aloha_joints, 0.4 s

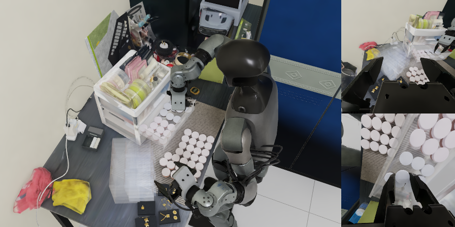R joints -87 -42 76 -9 13 47 69, 250 -48 114, -11 13 -99, 94 35 -6, 29. L joints 11 17 78 -42 -24 50 -83, 157 277 231, 90 -36 -24, -36 -93 5, 82. Camera -49 713 1239, 23 -53 -82, -91 -40 0
[0.187, 0.294, 1.360, -0.730, -0.411, 0.880, -1.447, 1.00, -1.523, -0.730, 1.333, -0.155, 0.234, 0.829, 1.203, 0.35]

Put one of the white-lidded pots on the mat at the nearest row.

[0.187, 0.294, 1.360, -0.730, -0.411, 0.880, -1.447, 1.00, -1.534, -0.731, 1.321, -0.151, 0.243, 0.823, 1.217, 0.24]
